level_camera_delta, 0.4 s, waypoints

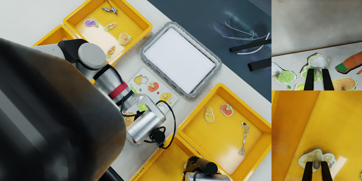R 227 828 -162, 5 100 -2, -36 0 -93, 9. L 45 831 36, 3 100 5, -80 5 -60, 10. Camera 855, 0 98 22, 100 0 0

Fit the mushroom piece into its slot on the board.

R500486500500500500491 L501502502495499504490
